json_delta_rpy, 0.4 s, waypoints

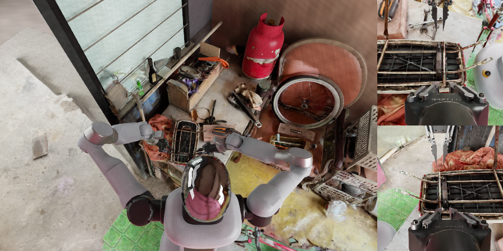R 448 -1 103, 12 71 -69, 99 -13 5, 16. L 456 161 111, -1 -48 -88, -99 12 -6, 20. Camera -190 37 1441, 53 1 -84, -1 -100 -1

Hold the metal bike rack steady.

{"right": {"position": {"x": 2.2, "y": 1.9, "z": -3.0}, "rotation": {"roll": 0.0, "pitch": -0.1, "yaw": 0.2}, "grip": 0.15}, "left": {"position": {"x": 0.9, "y": -4.4, "z": -6.1}, "rotation": {"roll": 0.1, "pitch": -0.2, "yaw": -0.3}}}
